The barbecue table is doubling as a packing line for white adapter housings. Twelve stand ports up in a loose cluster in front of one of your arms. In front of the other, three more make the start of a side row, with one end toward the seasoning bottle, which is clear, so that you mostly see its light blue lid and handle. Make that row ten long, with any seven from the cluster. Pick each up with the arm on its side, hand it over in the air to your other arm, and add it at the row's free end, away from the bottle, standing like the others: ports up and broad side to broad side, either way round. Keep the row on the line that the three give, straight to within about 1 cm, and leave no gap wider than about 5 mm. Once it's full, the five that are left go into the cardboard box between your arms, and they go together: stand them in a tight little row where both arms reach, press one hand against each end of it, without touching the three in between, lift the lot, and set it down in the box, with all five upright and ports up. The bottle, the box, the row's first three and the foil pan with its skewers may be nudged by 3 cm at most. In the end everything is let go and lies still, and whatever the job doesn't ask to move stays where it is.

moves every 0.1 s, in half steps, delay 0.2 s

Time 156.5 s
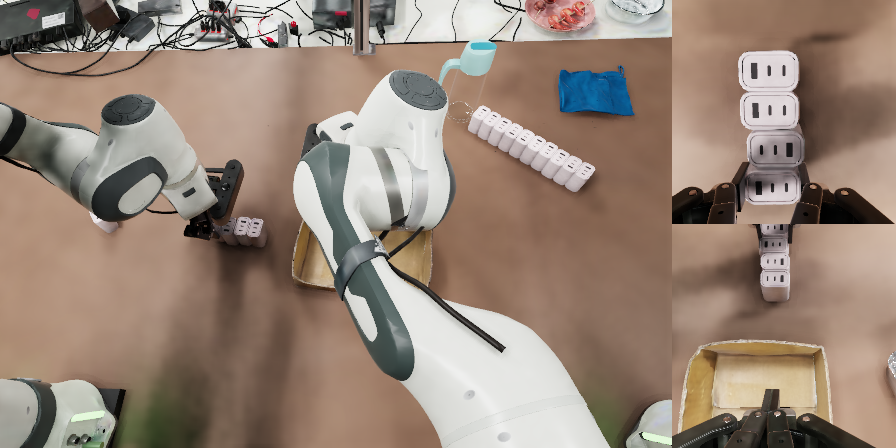C562 R487662338467594506517500599000e555583224 L425685347502600500483500401044e382531286

L509502495
L509502495
L509502495
L509502495497502497522
L509502495497502497522
L509502495497504497522
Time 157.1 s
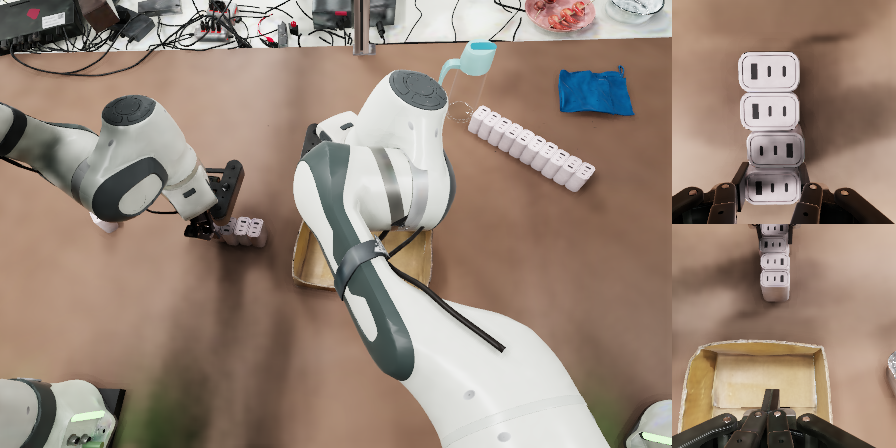C562 R487662338467594506517500599000e555583224 L425685347503600500484500401044e382531286

L506502498499504498516
L500482500499502498507
L497462503
L494442502
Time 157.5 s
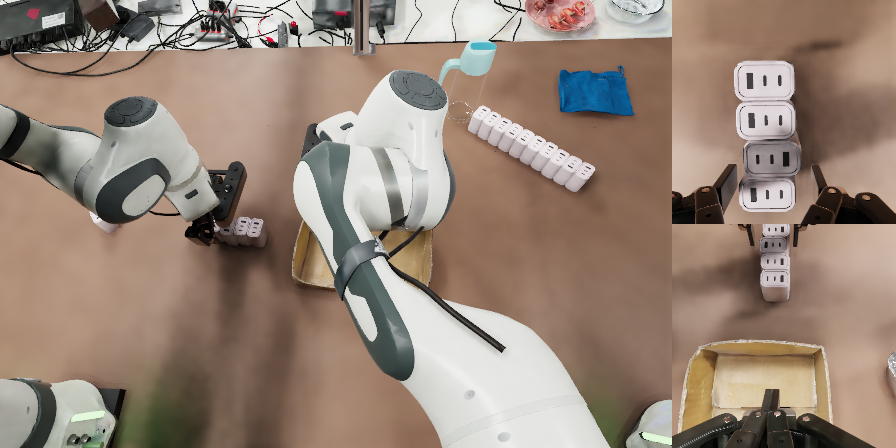C562 R487662338467594506517500599000e555583224 L427686346504600499483500402066e382531286

L487424500
L459416498
L434416496
L388430499500486506500
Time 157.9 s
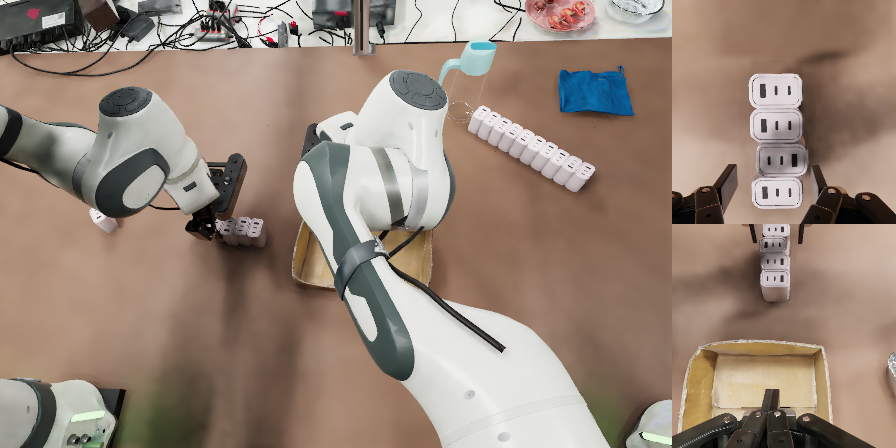C562 R487662338467594506517500599000e555583224 L429682348506600499483501402066e381530284

L353446497498472507500
L323464494497456508500
L309474493497446508500
L309482493497438508500
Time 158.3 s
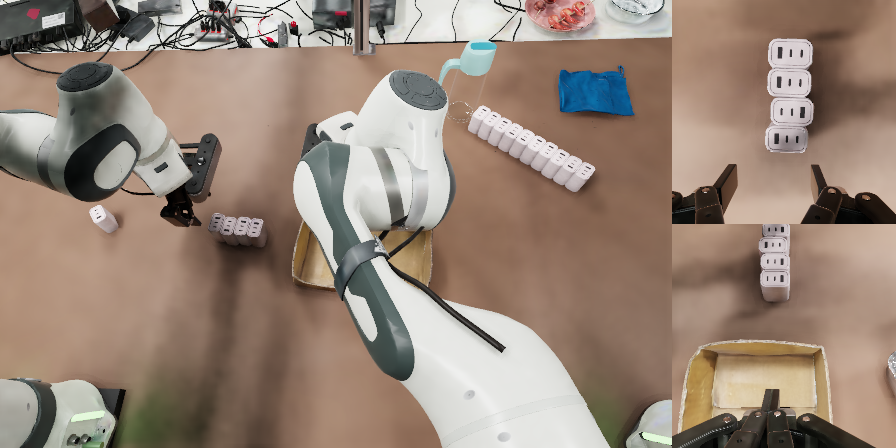C562 R487662338467594506517500599000e555583224 L417673351506600501491501400066e377526275

L313486491495434507500
L322490492495432507500
L328494493495432507500
L346498493497438508500
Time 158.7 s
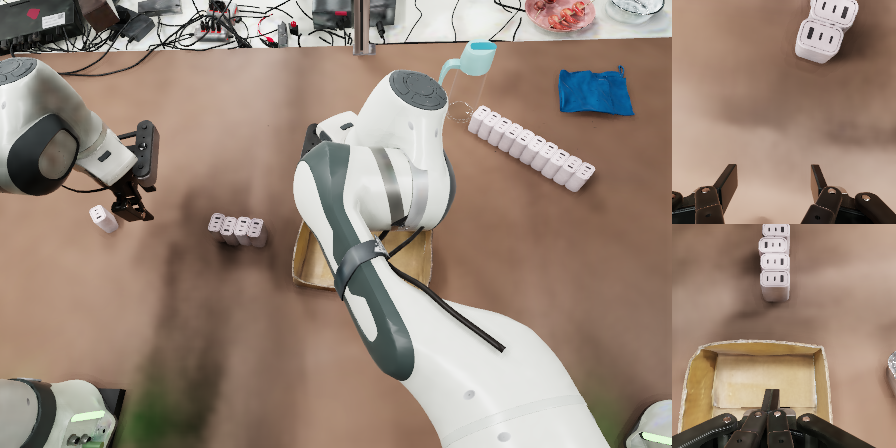C562 R487662338467594506517500599000e555583224 L389672354504600501519500402066e372524271

L363502491497444508500
L396504489495456507500
L420508490495466507500
L451506492495478504500
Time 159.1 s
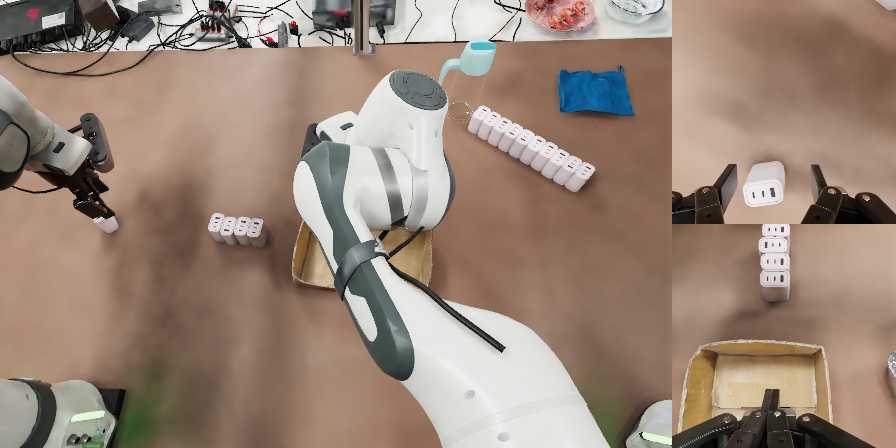C562 R487662338467594506517500599000e555583224 L367672355502600502547500412066e367524271

L472504495497486505500
L485500497498490504500
L489498496498492504500
L489498496498494504500
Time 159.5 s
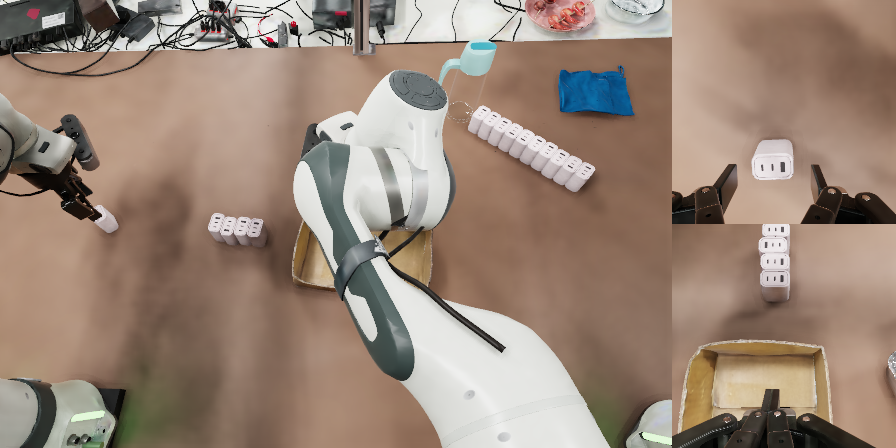C562 R487662338467594506517500599000e555583224 L360673355501600501555500417066e366524272

L489498496498494504500
L489498496498496504500
L492498497
L495498497
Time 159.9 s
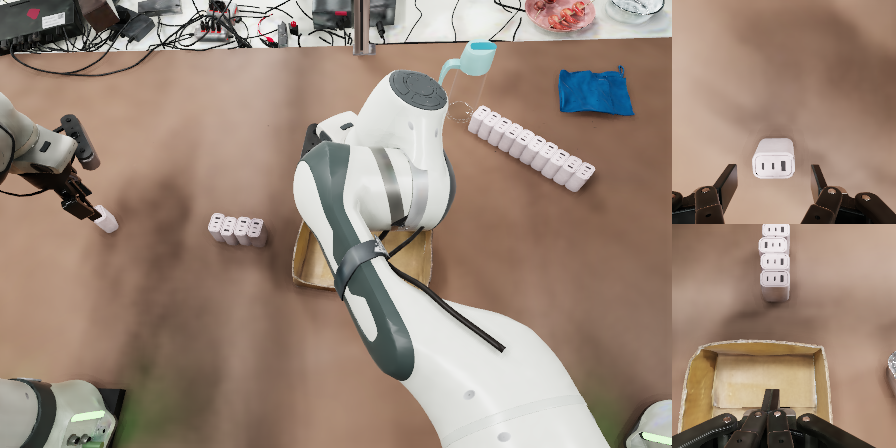C562 R487662338467594506517500599000e555583224 L360673355500600500557500418066e366524272

hold
hold
hold
hold
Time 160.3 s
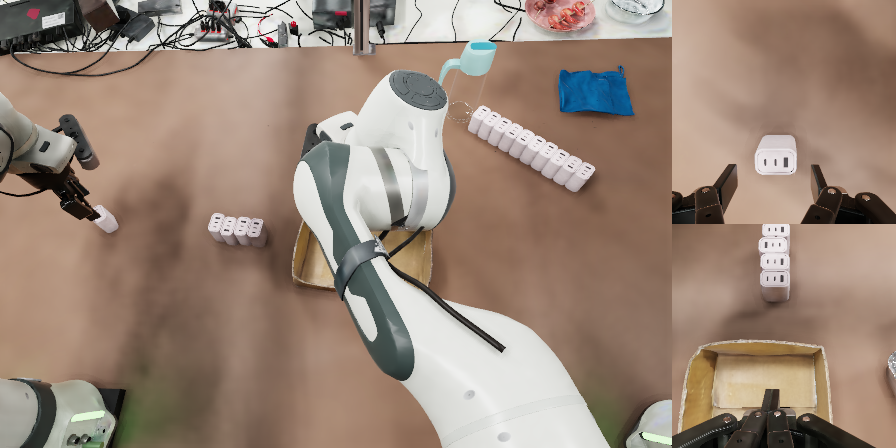C562 R487662338467594506517500599000e555583224 L359673355499600500558501418066e366525272

L500512497
L500526497
L499546498
L500564500
L500566506
L501562510
L499544511
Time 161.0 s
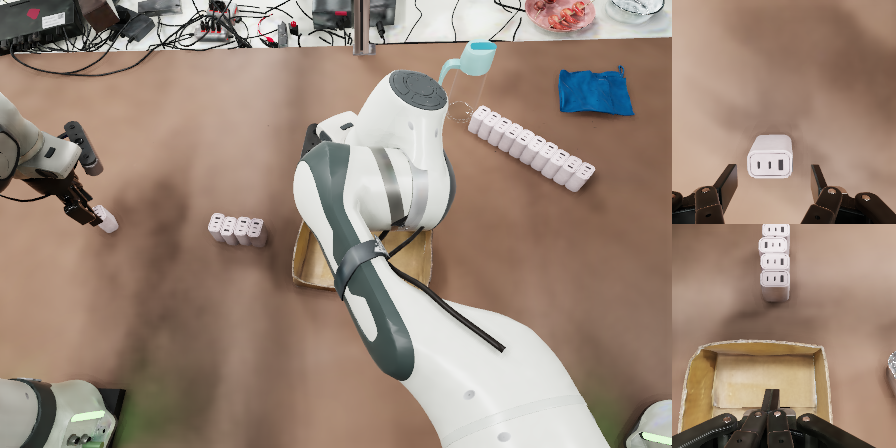C562 R487662338467594506517500599000e555583224 L359678353499600498558499418066e365526276

L500526513
L499514514
L500506513
L499504511
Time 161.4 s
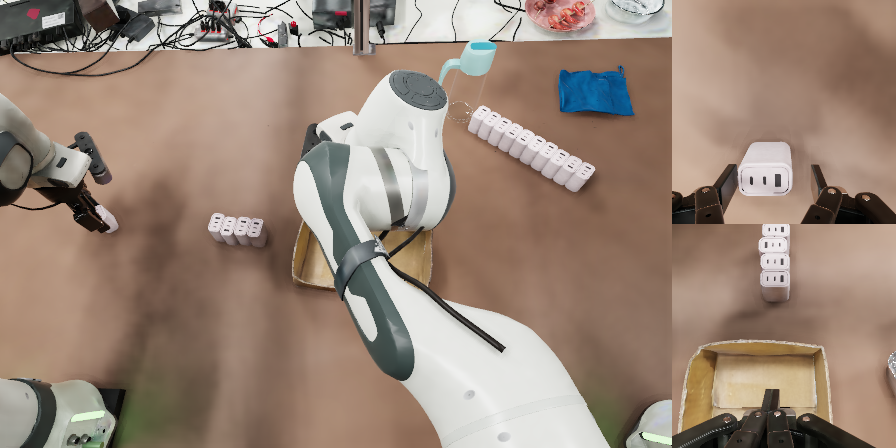C562 R487662338467594506517500599000e555583224 L359684353499600497558498418066e364528282

L501506510
L500506506
L501506502
L502504499502500499460
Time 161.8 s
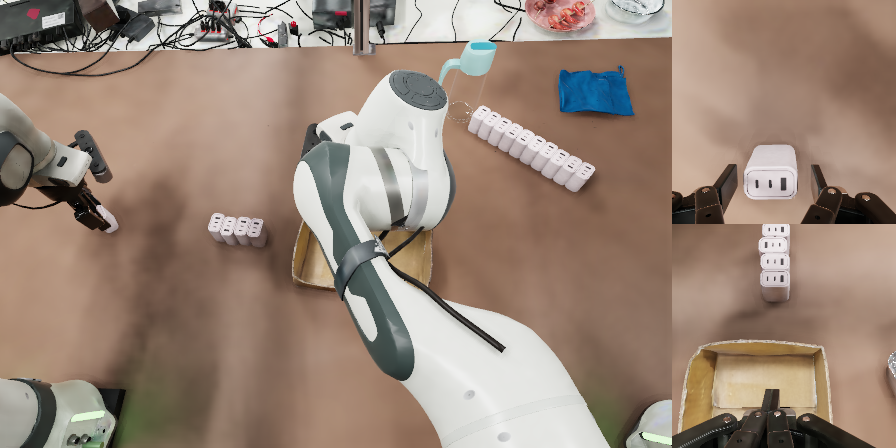C562 R487662338467594506517500599000e555583224 L358684354499600499558500418066e364528282

L500502497500500500460
L500500497500500500460
L500498497500500500460
L500498497500500500460
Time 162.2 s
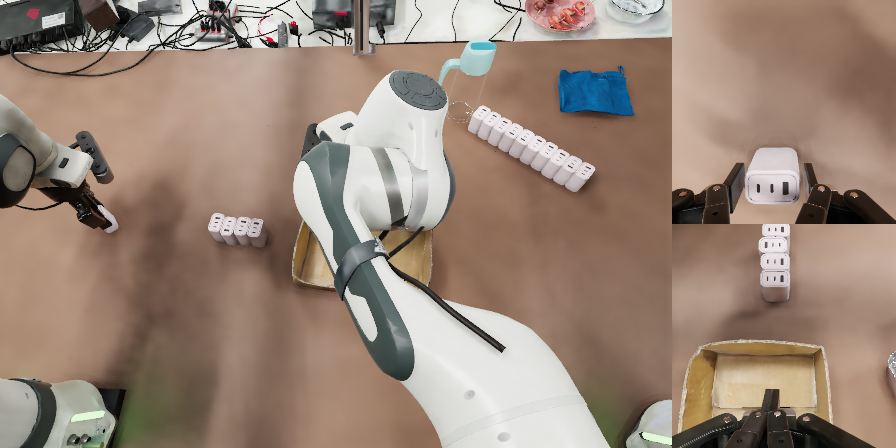C562 R487662338467594506517500599000e555583224 L359685355499600500558500418050e364528283

L500498497500500500460
L500480497500500500460
L500464497
L505440496500504500490
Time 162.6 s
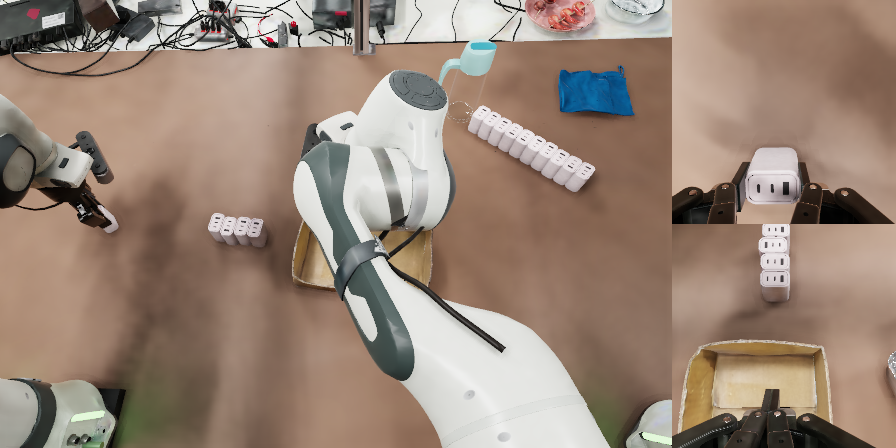C562 R487662338467594506517500599000e555583224 L359685355499600500558500418044e364528283

L510420494499506498490
L542420485497522500490
L577428479496536498490
L621450472496552498490
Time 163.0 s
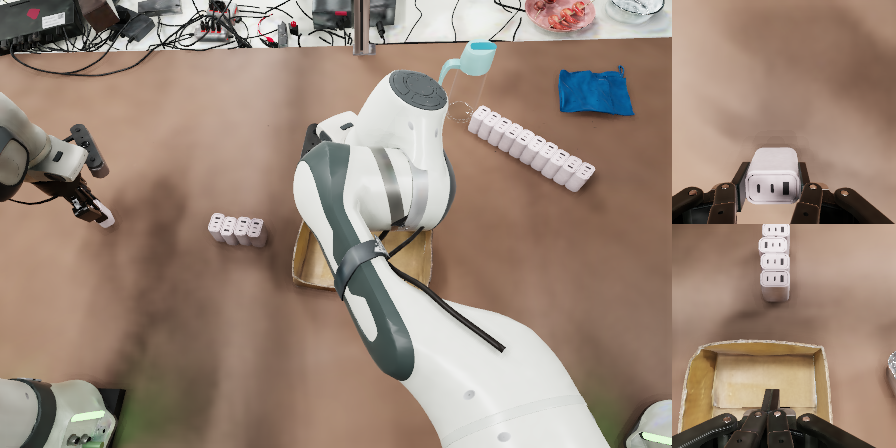C562 R487662338467594506517500599000e555583224 L358680356499600501557502418044e365527279

L650470466496562498490
L667490464496568498490
L670502465493570498490
L664510467493572498490
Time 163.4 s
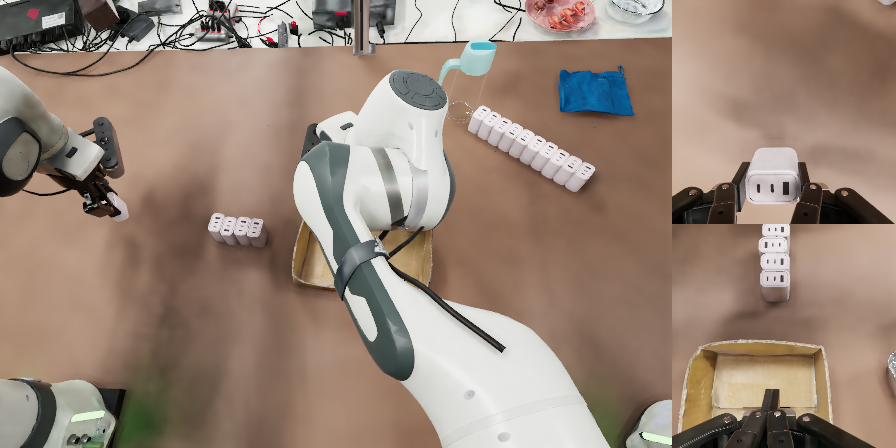C562 R487662338467594506517500599000e555583224 L374673355498600502536503407044e369524272

L658518472496570498490
L641526479496562498490
L626532490496554498490
L598534500496538498490
